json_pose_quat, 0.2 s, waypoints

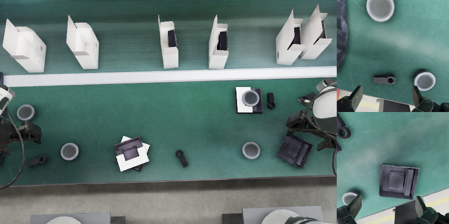R 255 -377 89, -19 15 -97, -48 -88 -5, 89. L 264 411 96, -13 -9 -99, 29 -96 5, 83. Camera 120 11 852, 29 -1 -96, -3 -100 0
{"right": {"position": [0.255, -0.377, 0.089], "rotation": [0.052, -0.962, 0.243, 0.111], "gripper": 0.089}, "left": {"position": [0.264, 0.411, 0.096], "rotation": [0.034, 0.987, 0.143, -0.071], "gripper": 0.083}}

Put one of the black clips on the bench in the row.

{"right": {"position": [0.237, -0.377, 0.039], "rotation": [0.043, -0.948, 0.275, 0.152]}, "left": {"position": [0.241, 0.416, 0.043], "rotation": [0.023, 0.979, 0.167, -0.118]}}
